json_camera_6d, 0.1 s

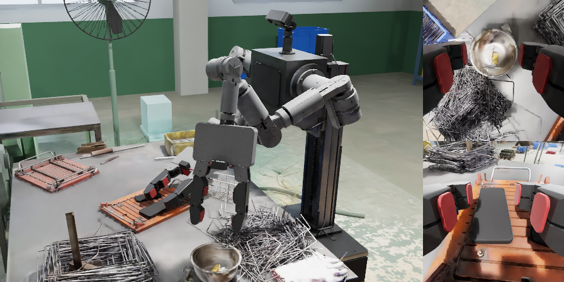R -203 220 1732, -62 57 -55, -75 -22 62, 93. L 16 237 1326, -10 99 5, -93 -11 36, 106. Camera 859, 0 -94 -34
{"right": {"position": [-0.203, 0.220, 1.732], "rotation": [-0.233, -0.794, -0.561, -0.752, -0.219, 0.622], "gripper": 0.093}, "left": {"position": [0.016, 0.237, 1.326], "rotation": [-0.365, 0.009, -0.931, -0.925, -0.113, 0.362], "gripper": 0.106}}

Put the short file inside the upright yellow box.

{"right": {"position": [-0.203, 0.219, 1.732], "rotation": [-0.233, -0.795, -0.560, -0.751, -0.219, 0.623], "gripper": 0.092}, "left": {"position": [0.017, 0.237, 1.326], "rotation": [-0.364, 0.009, -0.931, -0.926, -0.113, 0.360], "gripper": 0.106}}
